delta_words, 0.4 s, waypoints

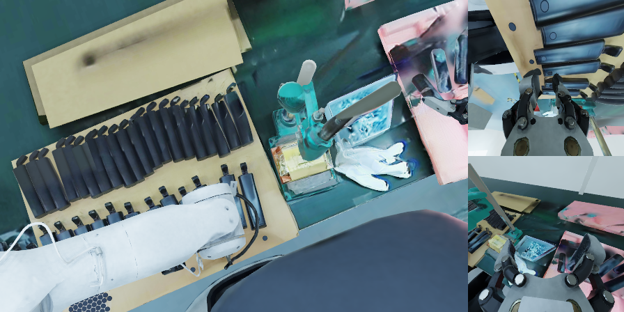R 369 826 337, -69 25 68, 71 1 71, 120. L -26 1010 74, 0 100 0, -33 0 95, 22. Camera 1056, 0 98 22, 100 0 0

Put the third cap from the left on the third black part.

L left 1 down 4 near 38 cw 28 open 1
